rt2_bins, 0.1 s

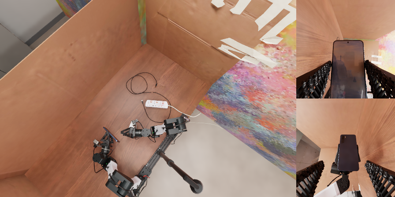R 312 50 183, 78 62 -4, -7 2 -100, 96. L 398 125 165, 49 -87 -10, 11 -5 99, 77. Camera 137 -11 1314, 17 -23 -96, -79 -61 1

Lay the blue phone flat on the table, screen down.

0 128 128 128 129 128 129 2 128 128 128 128 129 127 84
